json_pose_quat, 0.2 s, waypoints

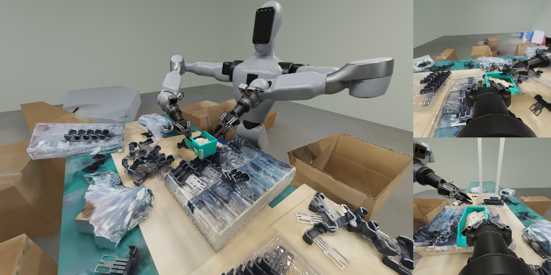R 527 -101 214, 32 85 -43, 94 -35 0, 3. L 483 6 259, 77 -30 -56, -36 -93 0, 28. Camera 986 318 582, -70 -51 -50, -58 81 0
{"right": {"position": [0.527, -0.101, 0.214], "rotation": [0.303, -0.694, -0.483, -0.440], "gripper": 0.003}, "left": {"position": [0.483, 0.006, 0.259], "rotation": [0.085, 0.869, -0.163, 0.460], "gripper": 0.028}}

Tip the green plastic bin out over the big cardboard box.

{"right": {"position": [0.530, -0.102, 0.214], "rotation": [0.303, -0.695, -0.480, -0.441], "gripper": 0.000}, "left": {"position": [0.485, 0.000, 0.259], "rotation": [0.084, 0.869, -0.160, 0.460]}}
